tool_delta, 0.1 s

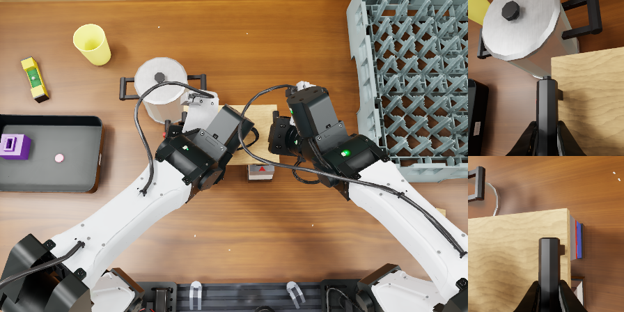R 81 735 289, -35 79 51, 92 39 2, 14. L -103 733 287, -31 72 62, 93 38 2, 14. Camera 898, -1 95 30, 100 1 0

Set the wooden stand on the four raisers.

R498504509499498500486 L496505509500496502486
